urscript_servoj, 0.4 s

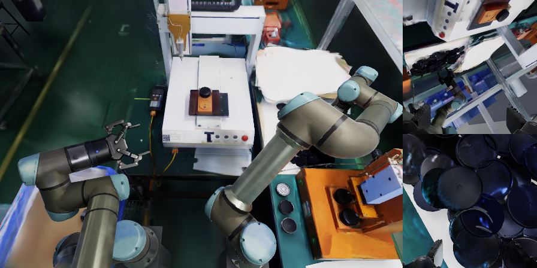R joints 42 -45 64 -96 -91 -6, 572 -646 57, -15 16 -97, 65 76 3, 78. L joints 103 -126 148 -163 -156 69, 277 159 370, 52 -81 -26, 79 33 52, 87. Camera -107 -27 993, 54 0 -84, 2 -100 1
servoj([0.7415, -0.7929, 1.1178, -1.6829, -1.5831, -0.1132]) # right
rq_move(27) # right
servoj([1.7957, -2.2066, 2.5827, -2.8381, -2.7158, 1.2120]) # left
rq_move(0) # left

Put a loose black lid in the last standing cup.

servoj([0.7416, -0.7880, 1.1230, -1.6893, -1.5834, -0.1131]) # right
rq_move(145) # right
